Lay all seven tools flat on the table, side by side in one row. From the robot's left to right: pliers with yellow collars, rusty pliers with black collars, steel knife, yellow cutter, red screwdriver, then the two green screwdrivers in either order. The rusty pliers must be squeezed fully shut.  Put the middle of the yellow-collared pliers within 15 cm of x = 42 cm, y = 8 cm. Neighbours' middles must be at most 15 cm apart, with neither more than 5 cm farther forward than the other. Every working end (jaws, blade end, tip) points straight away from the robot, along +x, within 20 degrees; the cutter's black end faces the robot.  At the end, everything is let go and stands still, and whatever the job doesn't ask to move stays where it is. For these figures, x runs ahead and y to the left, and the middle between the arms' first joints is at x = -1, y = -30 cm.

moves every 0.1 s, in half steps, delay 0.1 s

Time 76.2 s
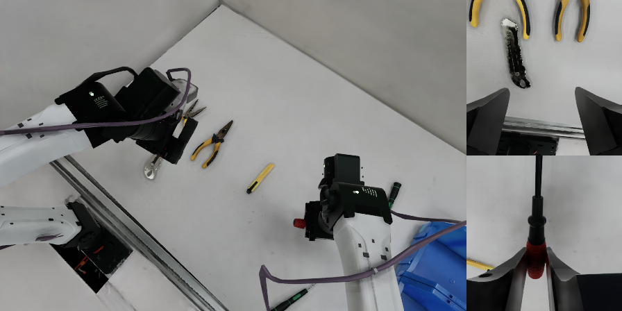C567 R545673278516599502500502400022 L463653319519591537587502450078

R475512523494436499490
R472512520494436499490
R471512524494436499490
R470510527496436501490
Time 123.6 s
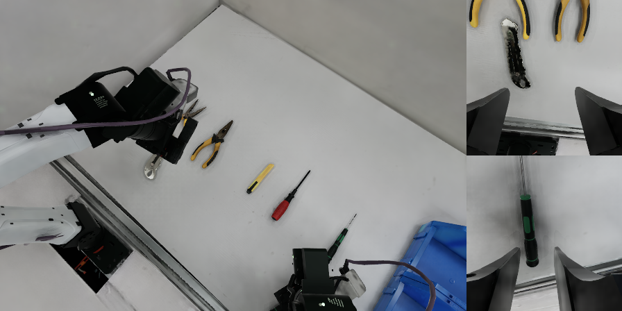C567 R534683234516599503553494415040 L463653319519591537587502450078

R497516513506498501500
R499516514506498501500
R500518513
R499522511
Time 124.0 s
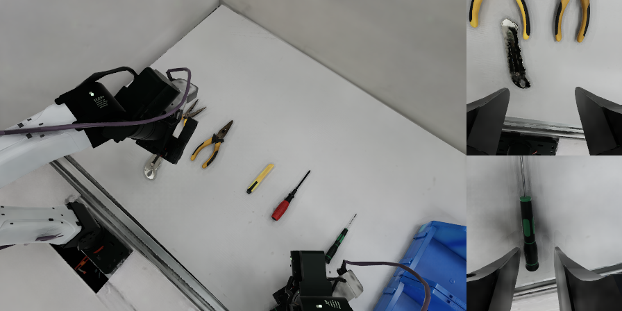C567 R533685234516599505553496415040 L463653319519591537587502450078

R499522511
R499524508
R499526511
R499524508
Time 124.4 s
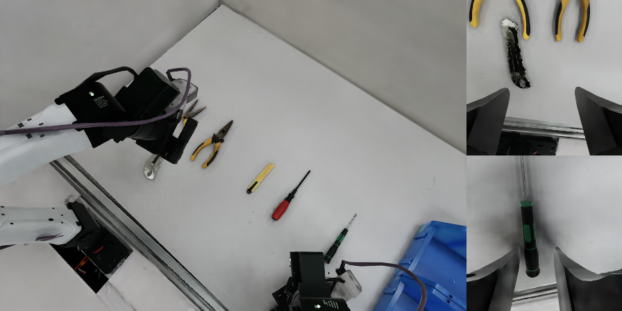C567 R533687234516599506553496415040 L463653319519591537587502450078

R500500500500500500500
hold
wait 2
R500500500500500500460
R500500500500500500460
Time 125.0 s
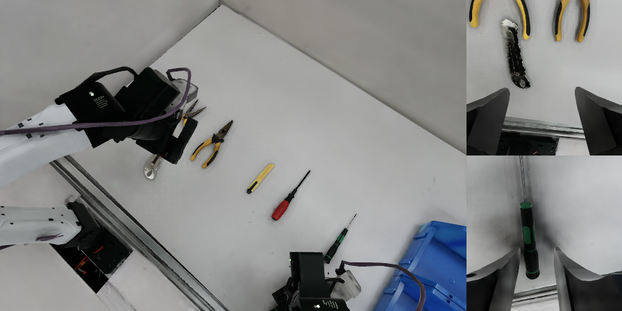C567 R533687234516599506553496415027 L463653319519591537587502450078

R500500500500500500474
R500500500500500500486
R500500500500500500486
R500500500500500500486
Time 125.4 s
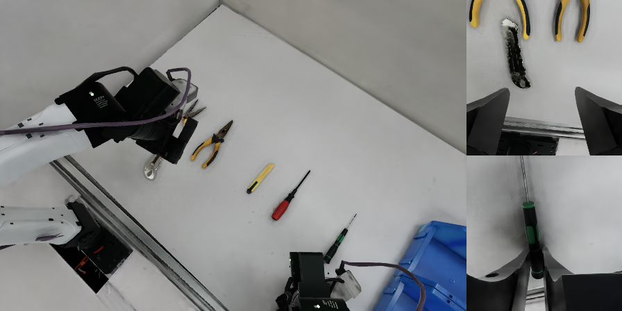C567 R533687234516599506553496415015 L463653319519591537587502450078

R500486500
R500470500
R500444503
R499420508
R501426517
R500448516
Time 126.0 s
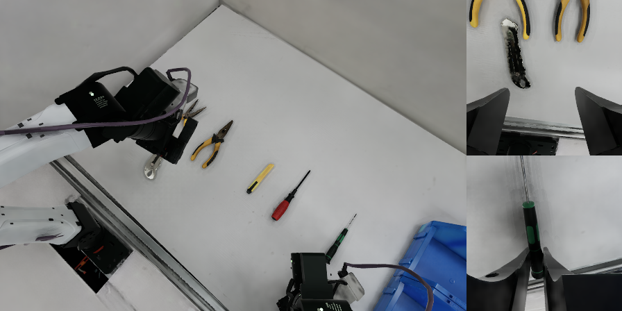C567 R533680234516599506553496415015 L463653319519591537587502450078

R499476506
R500486503
R500486510
R500486513
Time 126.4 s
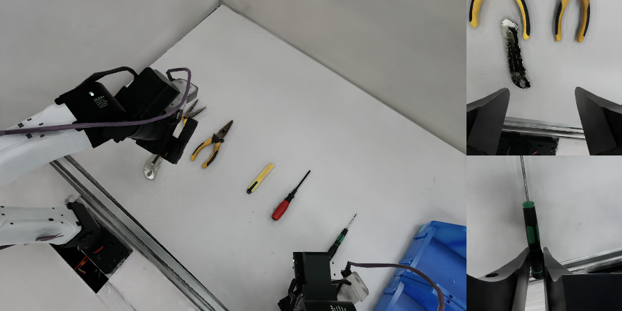C567 R533678233516599504553495415015 L463653319519591537587502450078

R500488516
R500490513
R499496508
hold
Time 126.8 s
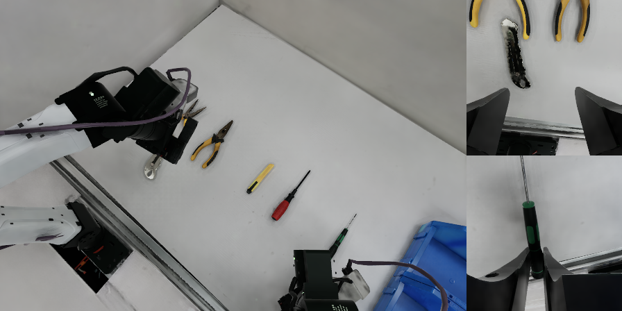C567 R533677234516599506553496415015 L463653319519591537587502450078

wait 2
R506494521500496500490
R513488538500492500490
R521484563500488500490
R528488575498482501490
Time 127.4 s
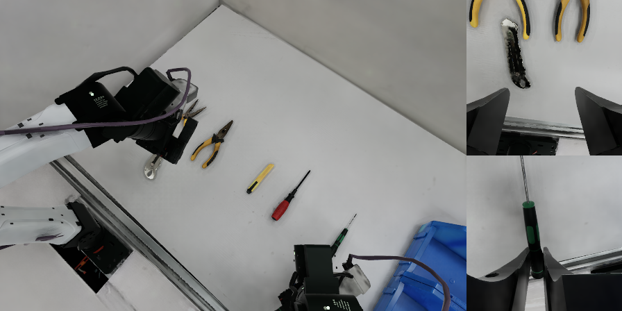C567 R533675238516598507554497416015 L463653319519591537587502450078

R527494561496482501490
R529500561496480501490
R528502563494478502490
R527504568495478504490
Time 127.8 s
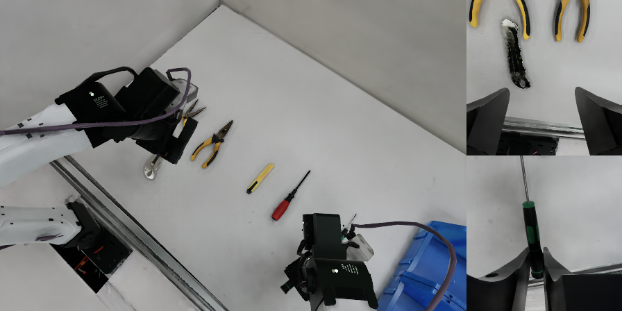C567 R538672252516598509561497420015 L463653319519591537587502450078

R528508575495476504490
R527510574495474504490
R524510568495476504490
R526514569497476505490
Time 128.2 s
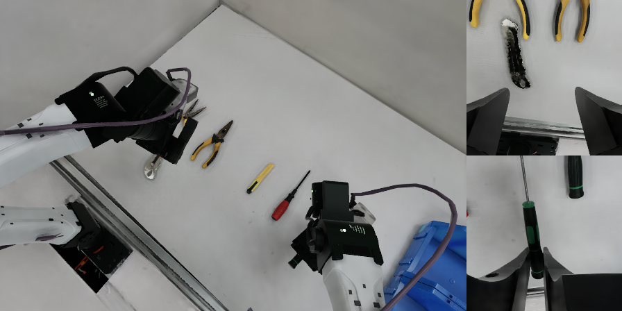C567 R542672266516598511568497426015 L463653319519591537587502450078

R528518570495476507490
R523518551495480507490
R520528543495482507490
R515538534494482505490
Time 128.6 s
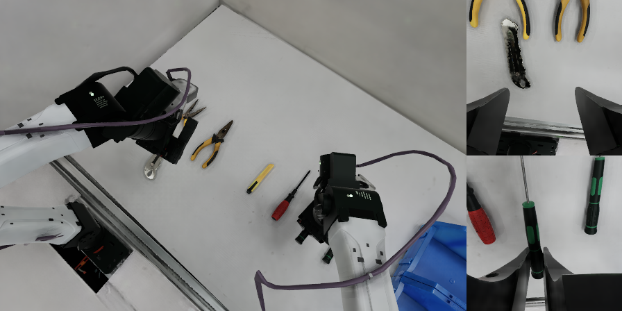C567 R546674276514598512573498432015 L463653319519591537587502450078

R511548527497486505490
R508558516497490505490
R506554501497494505490
R504550499498496504490
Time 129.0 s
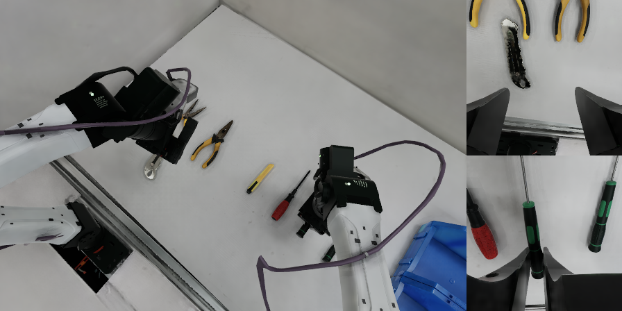C567 R547678280514598512576497435015 L463653319519591537587502450078

R503552495498496504490
R502554493497496505490
R504554492497496505490
R502552493497496505490
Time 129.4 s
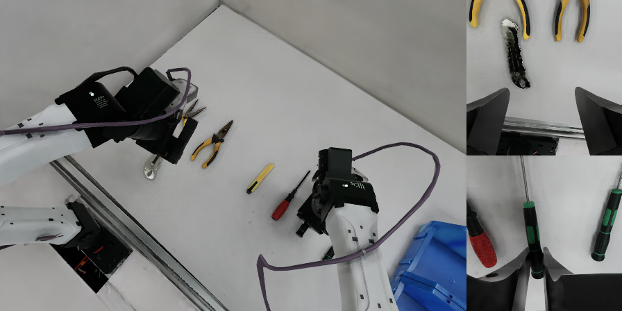C567 R547681280514598513576498435015 L463653319519591537587502450078

R502552490497496505490
R502550490497498505490
R502544490497498505490
R502526490497498505538
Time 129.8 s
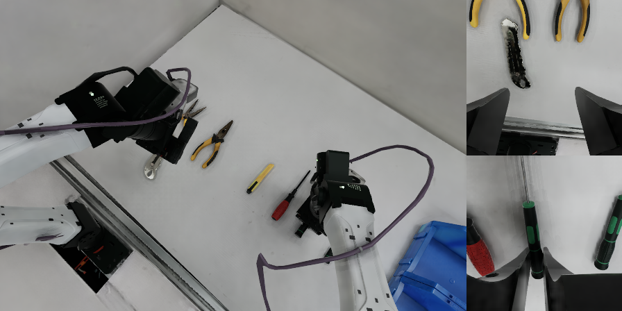C567 R547685280514598513577498436015 L463653319519591537587502450078

R502510490497498505538
R502510490497498505534
R502510490497498505500
R502510490497498505500
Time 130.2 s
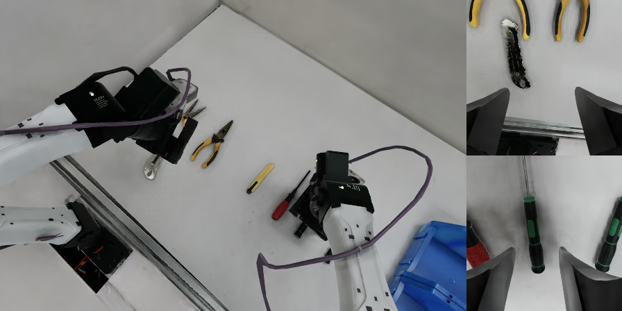C567 R547685280514598513577498436052 L463653319519591537587502450078

R502510490497498505500
R502510490497498505500
R504510492
R501510492
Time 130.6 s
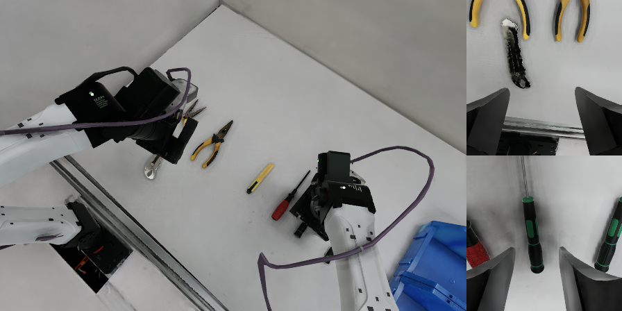C567 R547685280512598513577499436052 L463653319519591537587502450078

R499510493
R496510493
R496510493
R498508494
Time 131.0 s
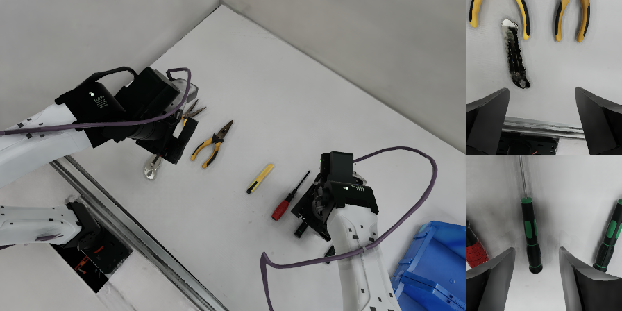C567 R547685280511599512577499436052 L463653319519591537587502450078

R499506496
R499504498
hold
hold
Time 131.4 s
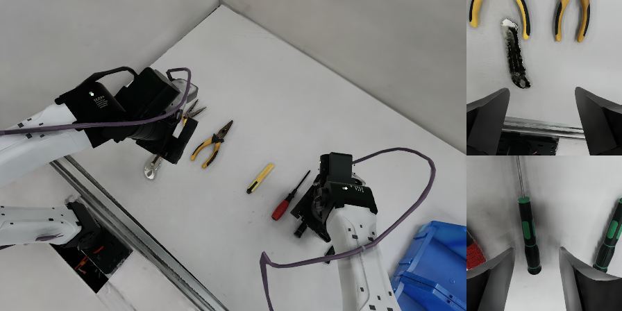C567 R547686279511599511577499436052 L463653319519591537587502450078

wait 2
R500476500
R500454500
R504414492505500496500
R508372491512500493500
R516344472526500481500
R516356479529500482500
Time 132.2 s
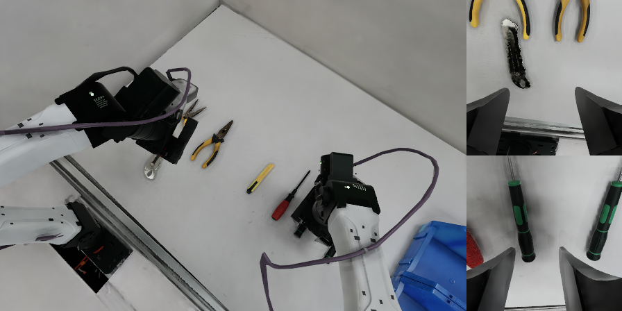C567 R547679275511599508577496436052 L463653319519591537587502450078

R524352463537500475500
R529366443537500470500
R531378418536500465500
R535366417545500461500
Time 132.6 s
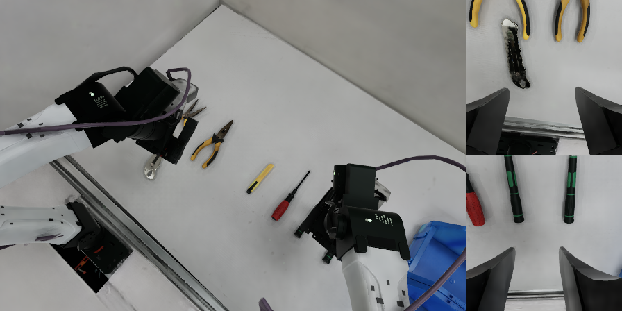C567 R549661265521595521577497436052 L463653319519591537587502450078

R539352427553500457500
R540352432554500456500
R538358430551500455500
R529402456537500467500
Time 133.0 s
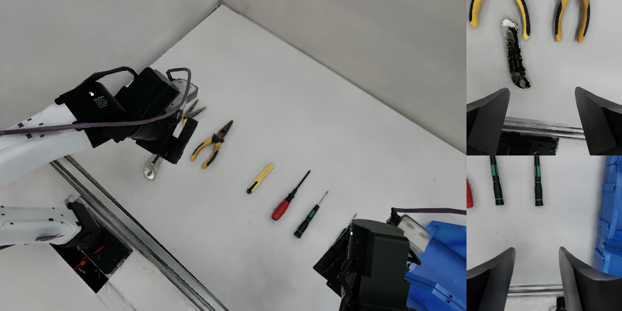C567 R553641251537583542577499436052 L463653319519591537587502450078

R522440482524500478500
R515472509513502487500
R511490517505502491500
R510488515508502491500
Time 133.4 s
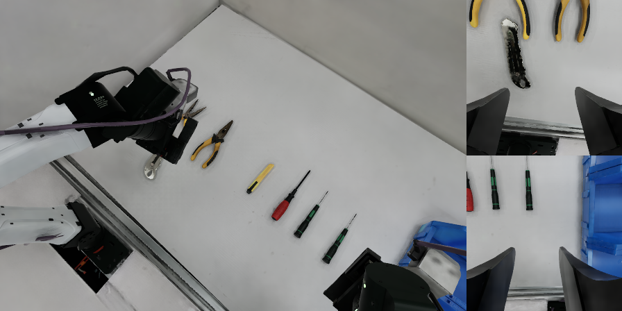C567 R555635247542577548577498436052 L463653319519591537587502450078

R507484515509500492500
R506482513511500494500
R503484510509500495500
R502488506506500498500
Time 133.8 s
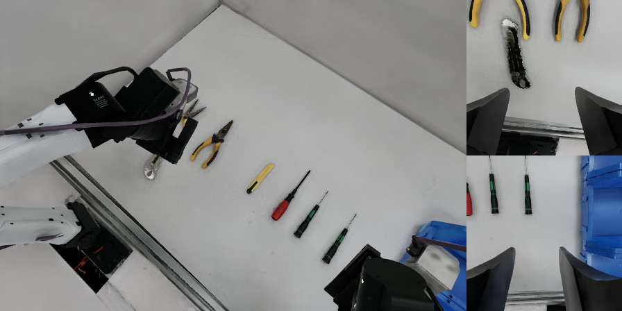C567 R556635248544576549577497436052 L463653319519591537587502450078

R500490500
R500494497
R500494497
hold
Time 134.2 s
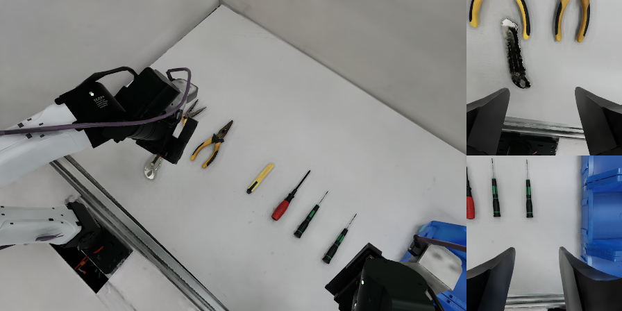C567 R556634249545574550577497436052 L463653319519591537587502450078

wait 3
L490520503494494502500
L477540506489490506500
L465566511482484510487
L458584511476482512487
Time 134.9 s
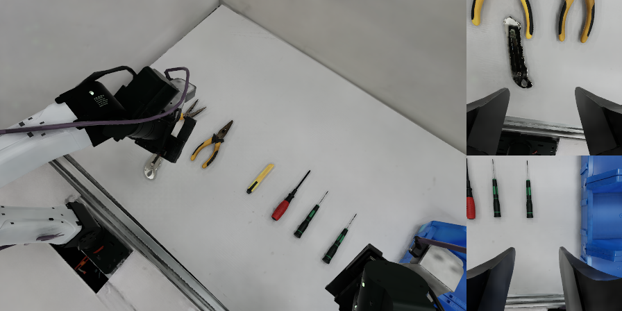C567 R556633249545574550577497436052 L460656320516593535589502454075

L462582510476482509491
L479554506484490503500
L488544504487492500491
L491538505490494500491
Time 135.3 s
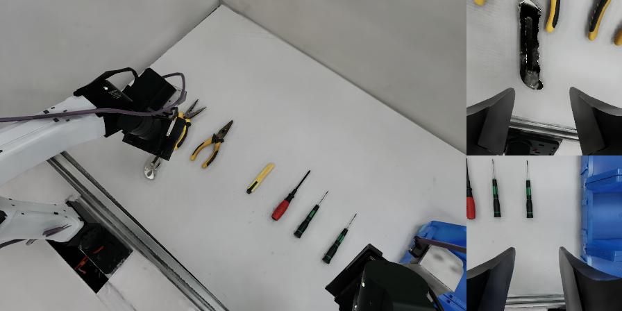C567 R556633249545574550577497436052 L454666322508596526593503462063

L485544504488492502493
L481544502487492503500
L486536501488494502500
L490528500492496499500
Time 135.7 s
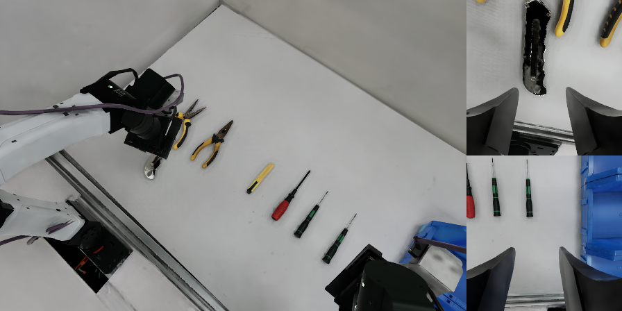C567 R556634248544574550577497436052 L452671323505598522594503467057

L493526498492498499500
L492526496493498501500
L492526496491500502500
L489528496491500502500
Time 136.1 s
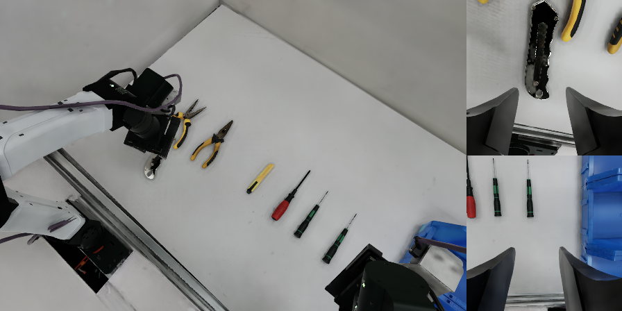C567 R556633249544574551577498436052 L451674324504598520595502469057

L492522496493500501500
L493516495493502501500
L498510494
L499510493
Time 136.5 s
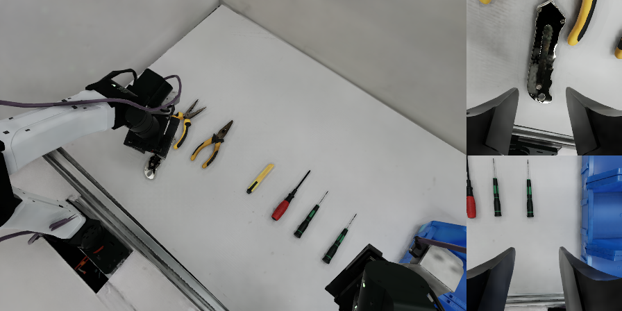C567 R556633249544574551577498436052 L450675324503598518595502470057

L498508494
L498506494
L498506494
L498506494
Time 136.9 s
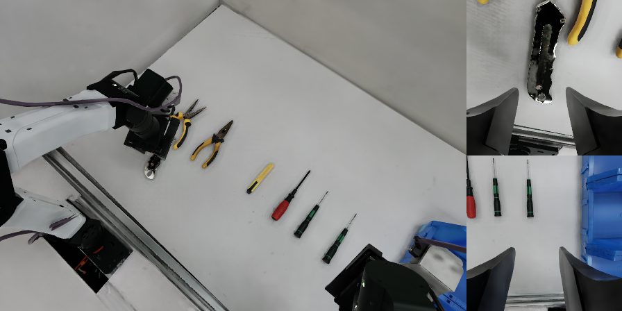C567 R556633249544574550577497436052 L450676324504598517595502469057

L499504496
L497502497
hold
hold
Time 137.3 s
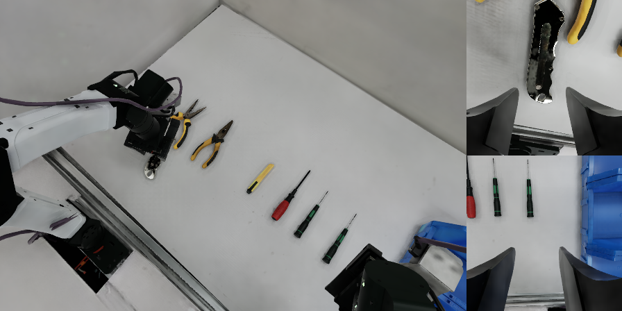C567 R556633249544574550577497436052 L449676324504599516595502468057

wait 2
L500506500500502500500
L501512502500506500500
L503516503500510500500
L505518506502512499500
L506518508502514499500
L506516508503512497500
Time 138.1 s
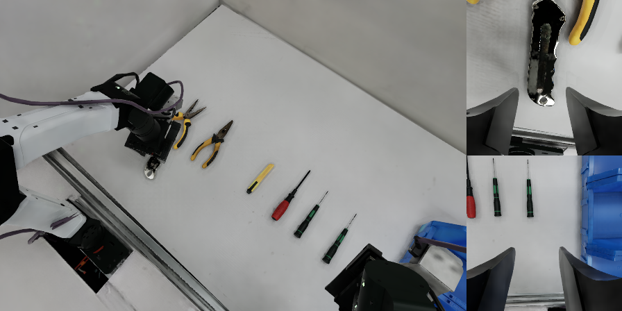C567 R556633249544574550577497436052 L449679323504599515594502465057

L506516508503510497500
L508516506503506497500
L507516505
L507516505
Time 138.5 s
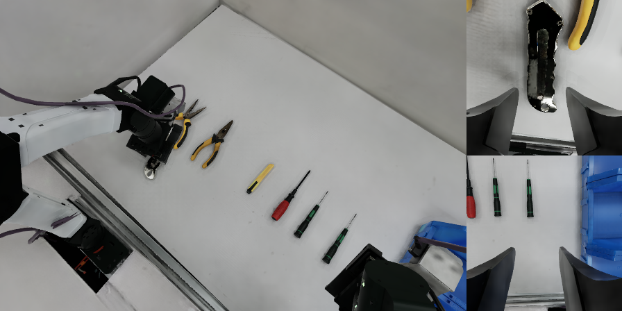C567 R556633249544574550577497436052 L449681324504599515592502461057

L507518505
L507516505
L507516505
L507516505
